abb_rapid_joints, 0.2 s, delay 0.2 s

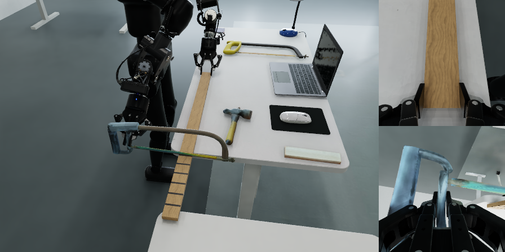R joints 56 -12 -96 86 90 -29 24, 78 -606 50, -8 -80 -60, 99 3 -17, 15. L joints -54 1 12 -63 -50 8 16, 265 -37 16, 1 -61 -79, -100 -2 1, 46. Camera 434 -1277 703, -16 76 -63, 98 19 -2
T_ROB_R: MoveAbsJ [56.1,-11.9,-96.4,86.2,90.4,-29.1,24.4], vmax, fine, tool0;
T_ROB_R: g_MoveTo 14.6;
T_ROB_L: MoveAbsJ [-53.5,0.9,12.1,-63.5,-50.5,8.5,15.9], vmax, fine, tool0;
T_ROB_L: g_MoveTo 45.7;

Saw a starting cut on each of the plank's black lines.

T_ROB_R: MoveAbsJ [55.1,-12.4,-96.2,86.9,91.3,-29.8,25.0], vmax, fine, tool0;
T_ROB_R: g_MoveTo 0.0;
T_ROB_L: g_MoveTo 0.2;
